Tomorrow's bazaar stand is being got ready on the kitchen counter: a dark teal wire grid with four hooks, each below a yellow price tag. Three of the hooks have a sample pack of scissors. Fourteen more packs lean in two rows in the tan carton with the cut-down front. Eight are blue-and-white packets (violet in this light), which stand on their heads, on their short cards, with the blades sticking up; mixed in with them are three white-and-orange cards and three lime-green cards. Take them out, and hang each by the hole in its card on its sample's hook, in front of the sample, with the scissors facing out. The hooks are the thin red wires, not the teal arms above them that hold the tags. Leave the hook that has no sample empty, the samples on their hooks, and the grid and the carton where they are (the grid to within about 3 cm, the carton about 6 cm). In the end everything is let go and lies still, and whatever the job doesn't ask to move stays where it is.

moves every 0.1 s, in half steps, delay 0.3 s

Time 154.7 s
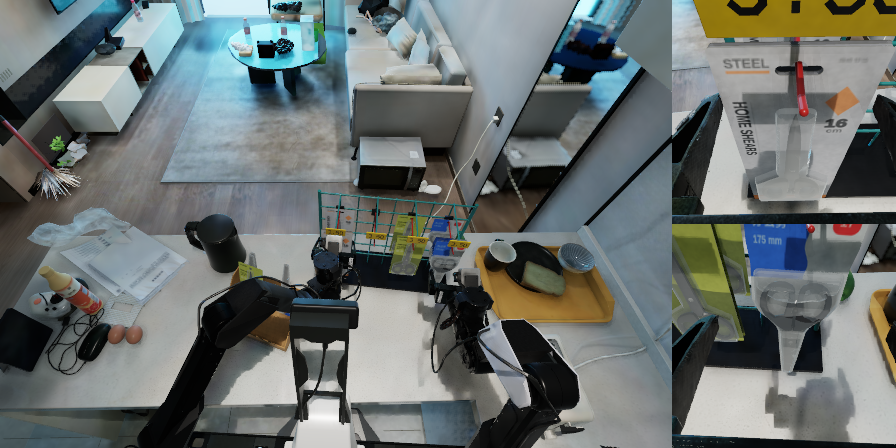C552 R581696364511533594599500488100 L503693391511523597599501489087

L500498494500500500514
L498494470500500500511
L494496448
L478496439492504501500
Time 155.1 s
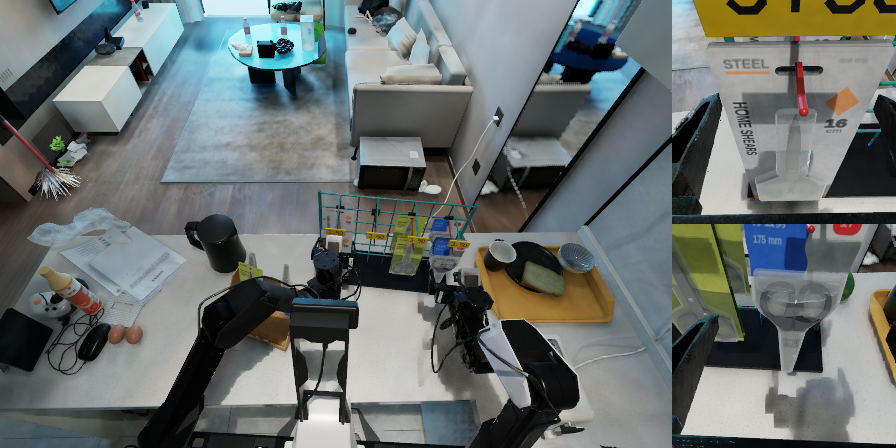C552 R581696364511533594599500488100 L503693391511522597599500489099

L456498443486506503500
L443496452484506505500
L436500470480506505500
L429506483476508508500
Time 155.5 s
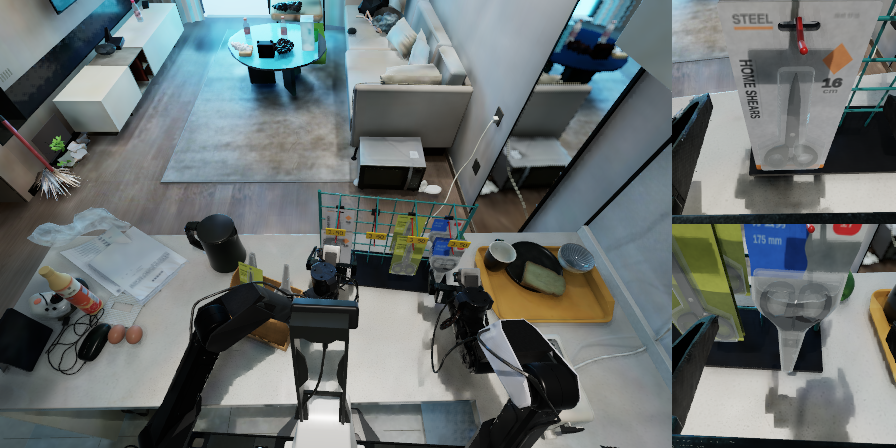C552 R581696364511533594599500488100 L499694381512528595599501487100

L427504493478506507500
L425502495478506505500
L423508495474506508500
L430506499478504507500
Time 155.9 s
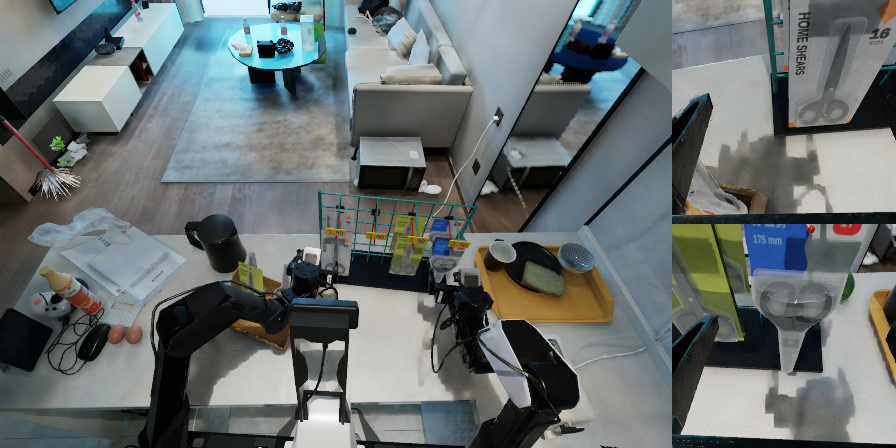C552 R581696364511533594599500488100 L486695376516542589598502481100

L432500499480504505500
L428502497478506505500
L440498500484504505500
L438502502484504505500
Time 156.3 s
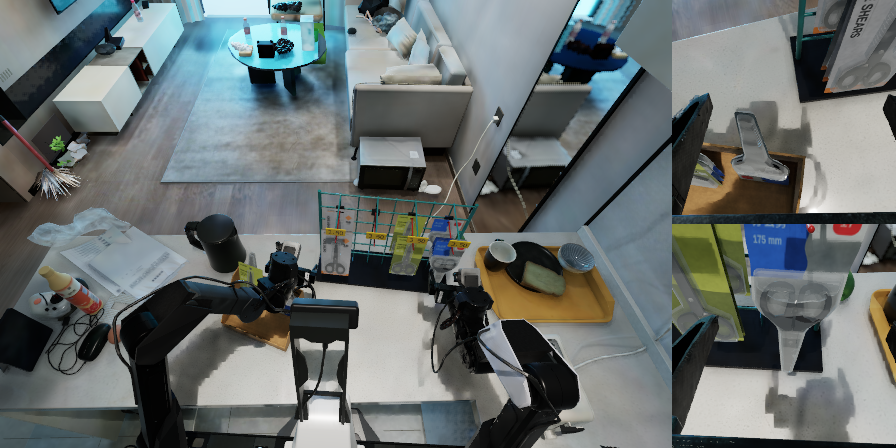C552 R581696364511533594599500488100 L474698375519558580597503475100

L434512496478506505500
L446508500486500505500
L452506501490502505500
L450520495484508505500
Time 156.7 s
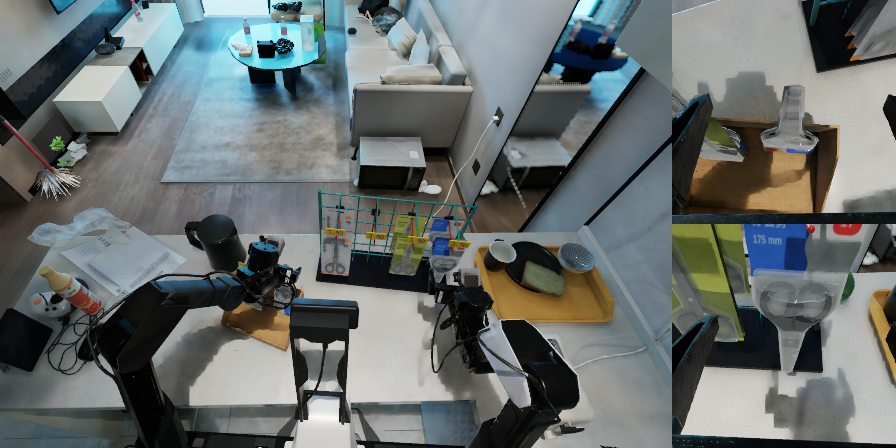C552 R581696364511533594599500488100 L462701374521569569595502470100

L436528498482502507500
L440530500484502505500
L450528499486504505500
L452528499486502505500
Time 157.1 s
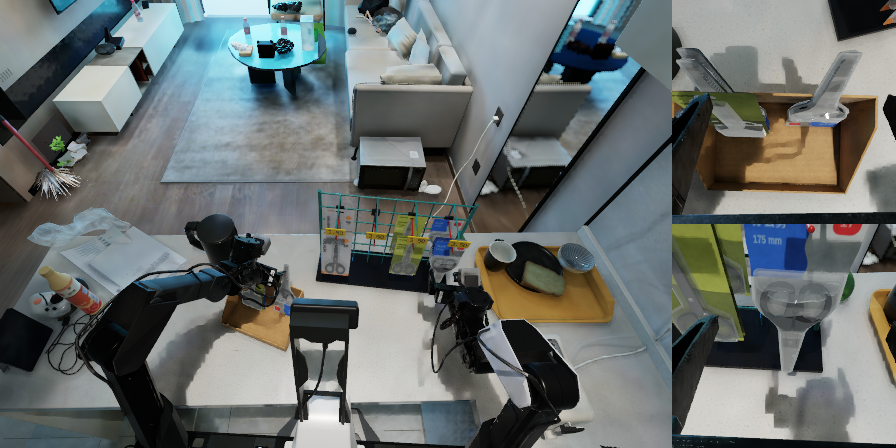C552 R581696364511533594599500488100 L452704374521576561594502466100

L458526503488502503500
L464524504490500503500
L476516504494500502500
L484512507
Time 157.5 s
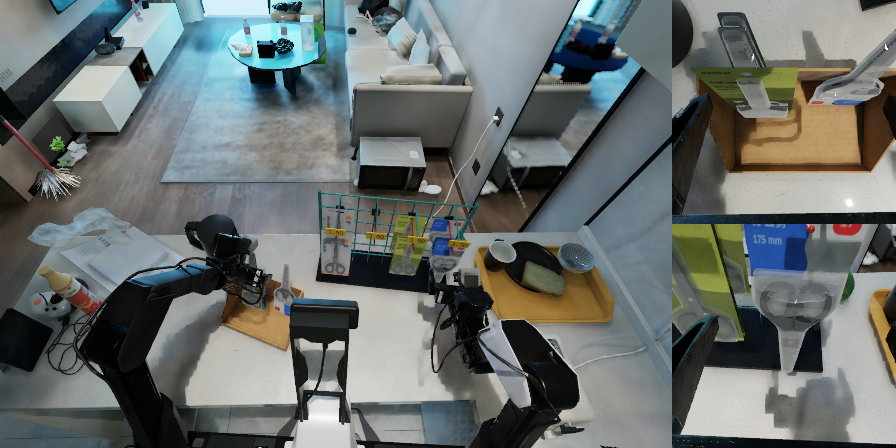C552 R581696364511533594599500488100 L443709374521581554593500463100

L487512509
L487512511496500502500
L489510511
L491506513
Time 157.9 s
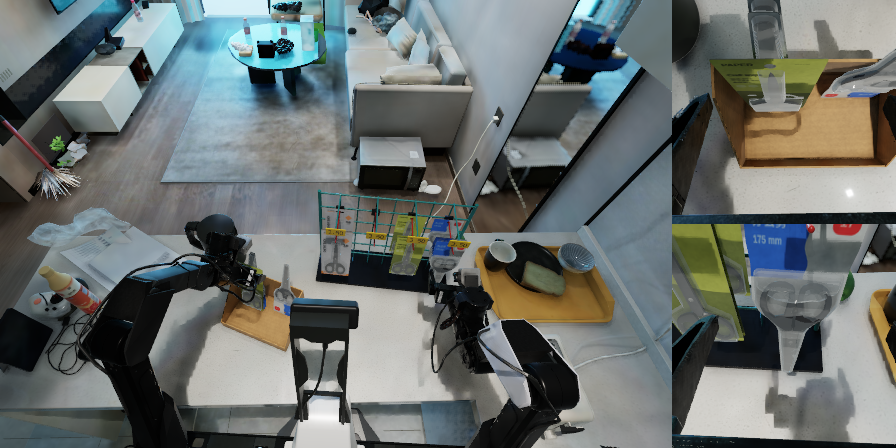C552 R581696364511533594599500488100 L439711375521583552593500463100

L493506511
L495506508
L494508506
L496508502
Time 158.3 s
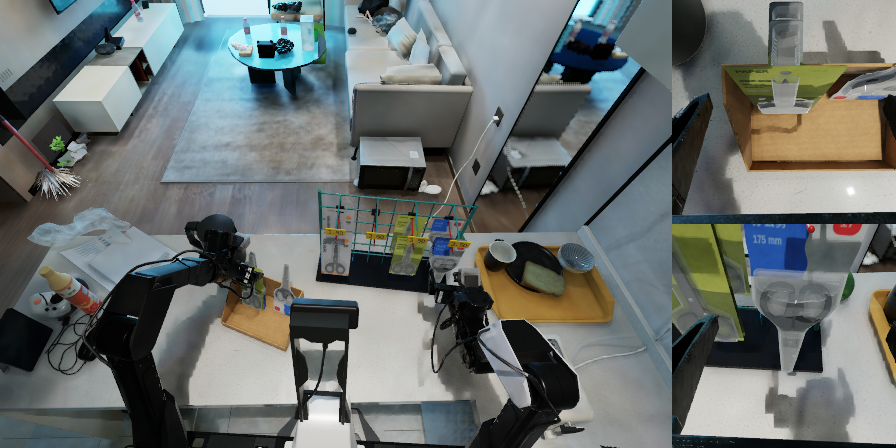C552 R581696364511533594599500488100 L438712378520583551593500463100

L498504500
hold
hold
L500506500
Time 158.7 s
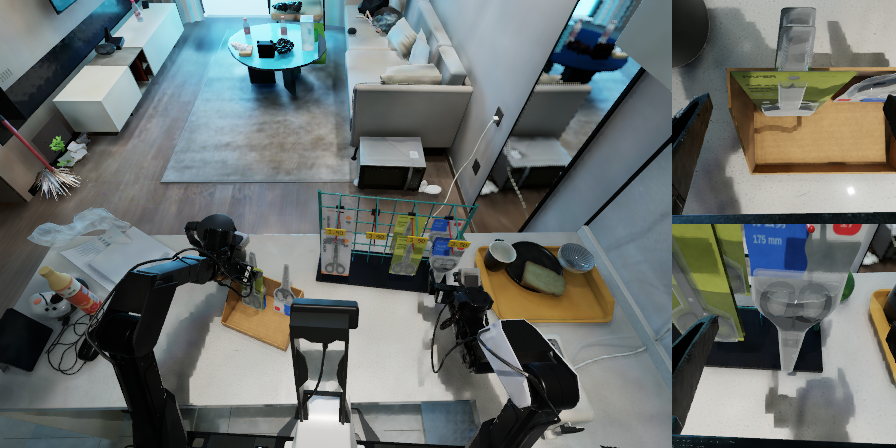C552 R581696364511533594599500488100 L437713378520584551593500463100

L500510500
L502512502
L502514504
L502514506
L502516504500500498500
L502514504
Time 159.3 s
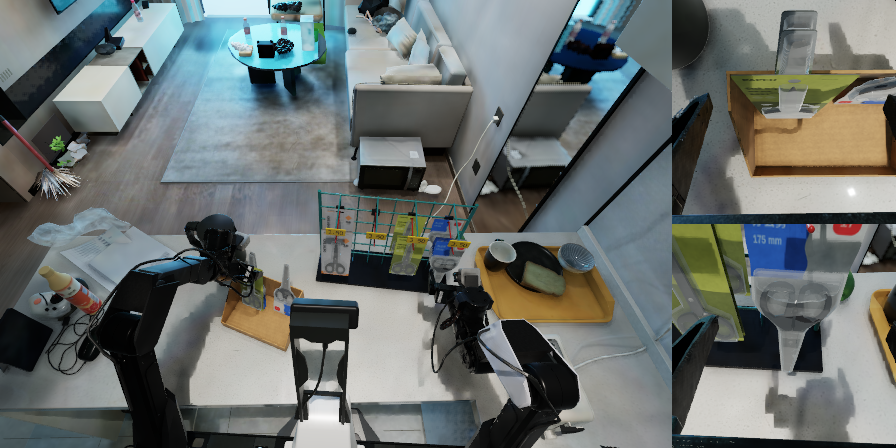C552 R581696364511533594599500488100 L437714379520584551593500463100

L500514504
L502516504
L502516506
L502514504
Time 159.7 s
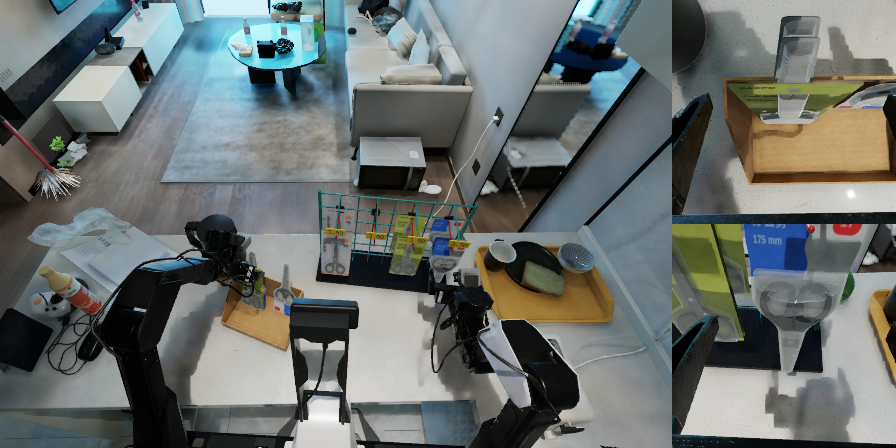C552 R581696364511533594599500488100 L438717380521583552593500463100

L502512504
L502506502
hold
hold
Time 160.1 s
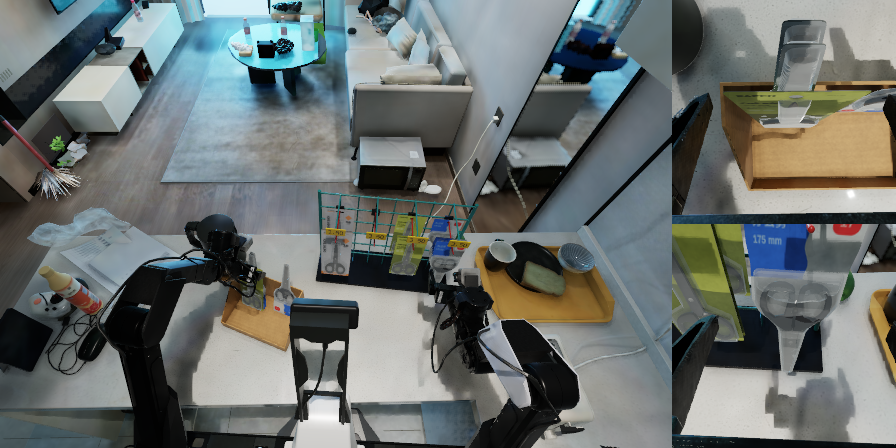C552 R581696364511533594599500488100 L438719381521583551593500463100

hold
L500502500500500500460
L500502498500500500460
L500502498500500500460
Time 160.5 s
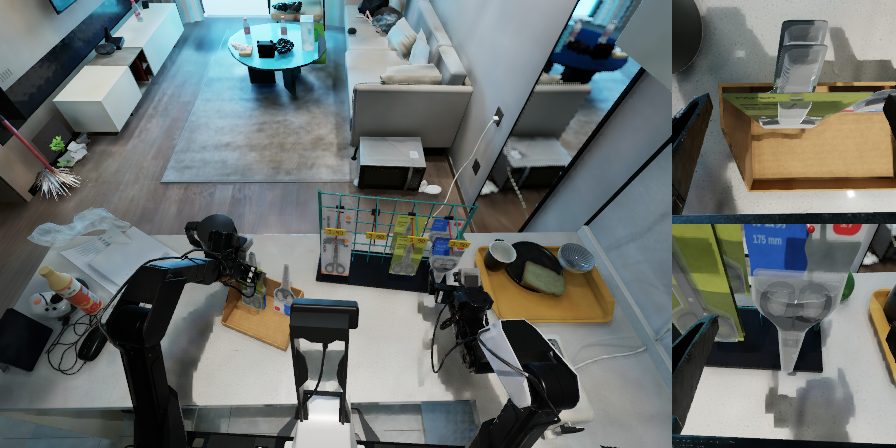C552 R581696364511533594599500488100 L438719381521583551593500463100

L500500500500500500460
L500500500500500500460
L500500500500500500460
R486502497497494492500 L493478482
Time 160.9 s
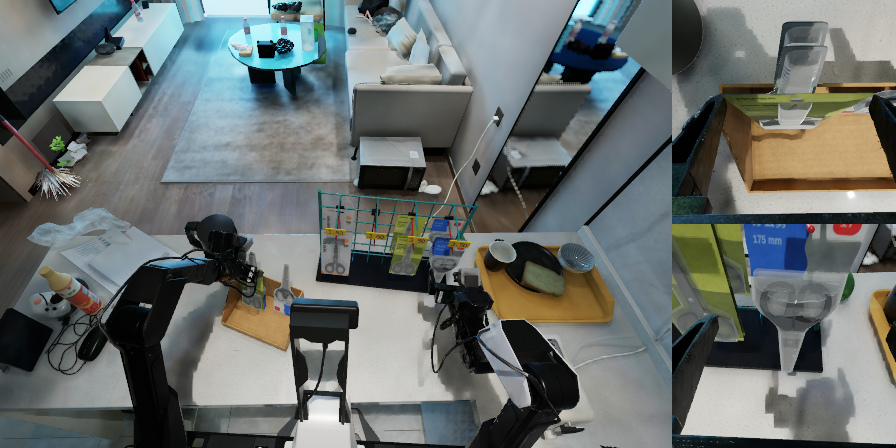C552 R581696364511533594599500488100 L438719381521583552593500463083

R470506494497488484500 L488456467
R459506493499486482500 L483438455
R457506491501486480500 L481426459
R455508491499484480500 L481428457
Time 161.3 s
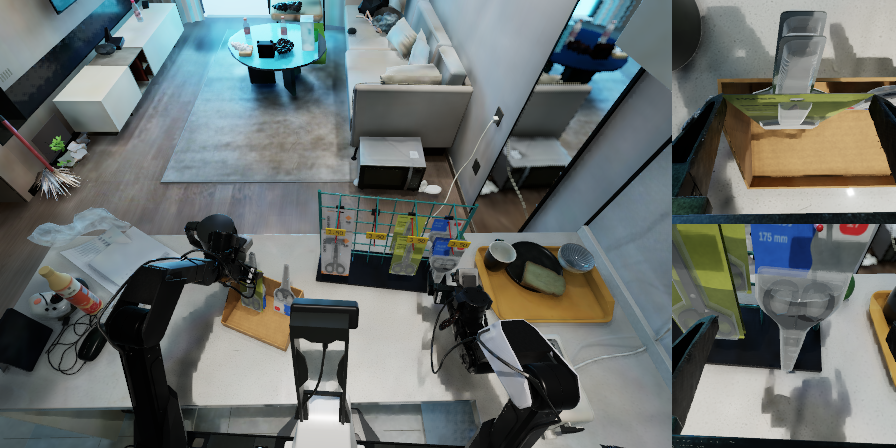C552 R578696364510533594599494492100 L437718377520585549593499463083

R472508494497490490500 L488456475
R472506494499490488500 L498456476501496492490
R463506492501486478500 L506448466497492486490
R457508491499486480500 L505438462499492486490
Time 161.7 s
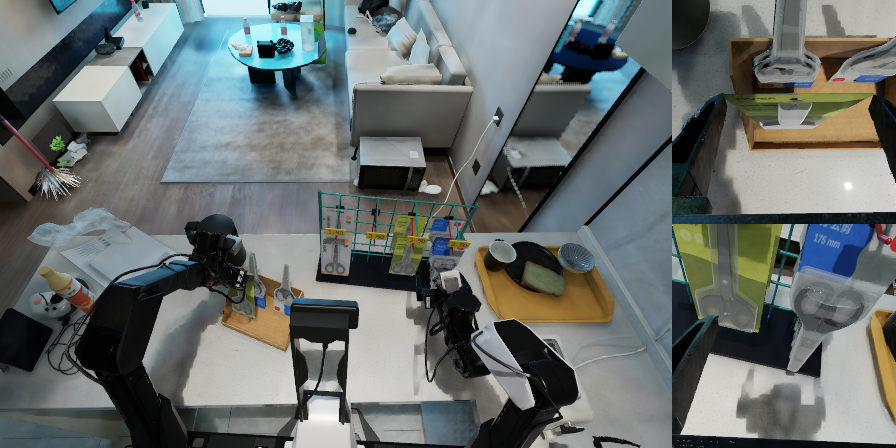C552 R571696363505532595598482501100 L434705371521583551593500463083

R449506491499484478500 L523448478501488480490
R439504492500478472500 L539468485496482474490
R433504490500476472500 L549484489492482470490
R435506488500478470500 L549490491492484470490
